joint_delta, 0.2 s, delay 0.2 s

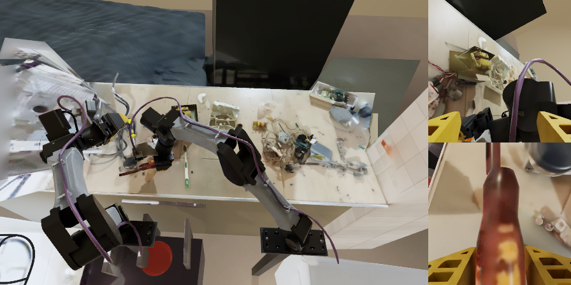R joints 57 142 126 -60 -19 -53, 243 200 57, -15 37 -92, 92 38 0, 35. L joints 34 59 44 -32 62 -16, 280 292 241, 76 -56 -33, -8 -59 81, 60. Camera -193 -21 877, 55 2 -84, 5 -100 1

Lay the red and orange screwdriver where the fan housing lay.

R534600618490511549497
